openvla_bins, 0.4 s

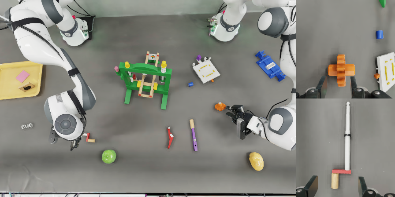R -358 186 922, -22 29 93, 8 -95 31, 60. L 459 68 1012, -43 -33 84, -28 -84 -47, 36. Camera 1061, -4 -32 -95

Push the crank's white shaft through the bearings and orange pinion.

128 128 128 128 128 128 181 122 125 138 128 128 128 108
